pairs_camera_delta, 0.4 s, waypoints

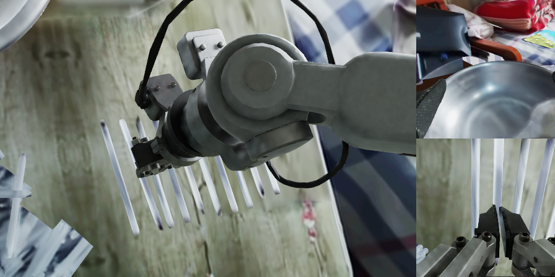R -79 41 900, -39 31 87, 85 -24 47, 7. L -297 -201 633, -9 -83 55, 91 15 38, 100. Camera 849, 39 -31 -87

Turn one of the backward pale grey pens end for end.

R: position x=+4 y=-5 z=-14 rotation rx=+15.9 ry=-13.0 rz=-34.7 grip=-7
